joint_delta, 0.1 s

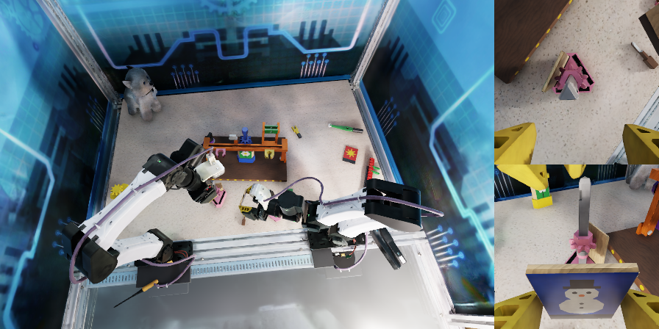R joints 69 73 10 47 6 1, 133 6 118, 42 86 -27, 90 -44 2, 51. L joints -40 67 60 -65 8 16, 170 133 167, 14 -29 -95, -85 -52 4, 57. Camera -185 9 982, 46 -2 -89, -9 -100 -2

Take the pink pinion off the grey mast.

R500500500500500500459 L430506474528357310501
